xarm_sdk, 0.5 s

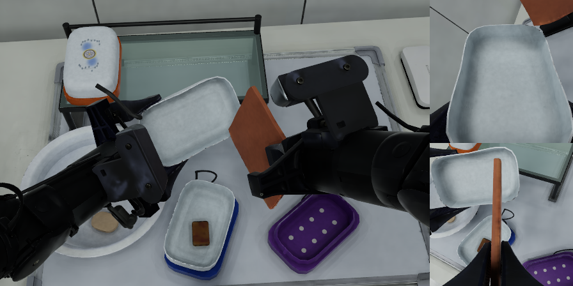R 262 -68 278, 54 39 -75, 41 -90 -17, 6. L 339 60 207, 72 -60 -35, -63 -34 -70, 77. Camera 2 7 729, 52 -2 -85, -5 -100 -1
right.set_servo_cartesian([262.2, -68.4, 278.4, -167.5, -40.0, 16.6])
right.set_gripper_position(48)
left.set_servo_cartesian([339.1, 60.0, 206.5, -116.7, -38.3, -112.3])
left.set_gripper_position(651)

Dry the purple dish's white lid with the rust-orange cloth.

right.set_servo_cartesian([260.6, -82.8, 287.3, -158.8, -41.8, 18.8])
right.set_gripper_position(0)
left.set_servo_cartesian([325.9, 68.1, 219.4, -167.9, -65.3, -47.3])
left.set_gripper_position(557)
